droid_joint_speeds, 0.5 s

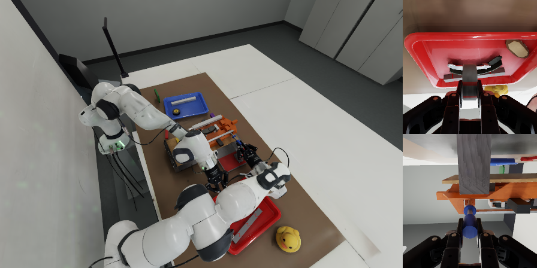R joints -10 49 15 -82 81 95 50, 689 -122 136, -5 100 1, -100 -5 1, 21. L joints -60 39 -2 -82 -26 160 -134, 461 -325 123, 18 -64 -75, 98 18 8, 23. Camera 245 -528 951, 26 55 -79, 90 -43 0

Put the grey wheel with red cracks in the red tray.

[0.00, 0.00, 0.00, 0.00, 0.00, 0.00, 0.00, 1.00, 0.01, 0.12, -0.07, 0.03, -0.08, 0.13, 0.00, 1.00]
